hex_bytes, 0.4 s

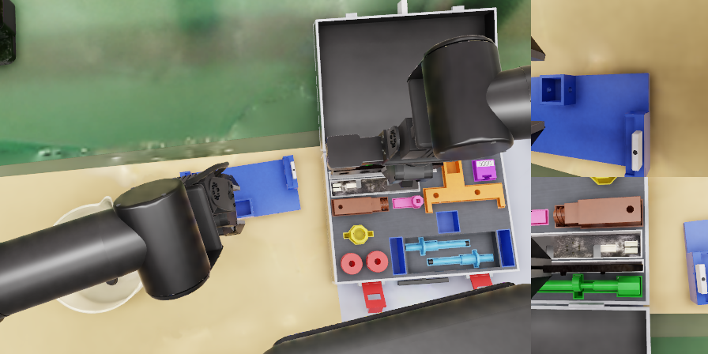R 210 807 144, 0 100 1, -6 -1 100, 3. L -54 826 79, 25 97 4, -15 0 99, 52. Camera 904, 0 99 15, 100 0 0

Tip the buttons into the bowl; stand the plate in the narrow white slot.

7F47EE810800800800FFF80080080080080080084F
